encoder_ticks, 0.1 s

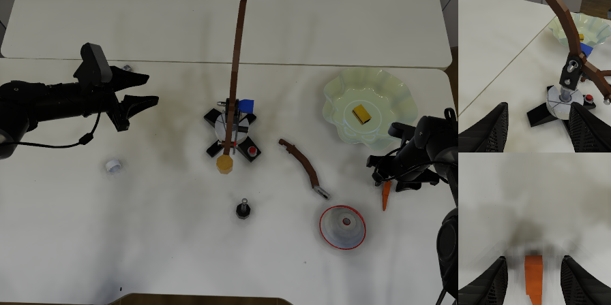R joints -8 130 -91 1 62 5, 408 -353 18, -9 3 -100, -22 -98 -1, 38. L joints 4 111 -82 -75 57 105, 478 171 226, 46 -78 -43, -86 -51 0, 44. Camera 106 -16 863, 38 3 -93, 9 -100 0
1958,3530,1011,2054,2753,2105,38,2097,3308,1119,1195,2699,3243,44

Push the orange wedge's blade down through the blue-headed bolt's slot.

1958,3530,1011,2054,2752,2105,34,2097,3308,1119,1195,2699,3243,45
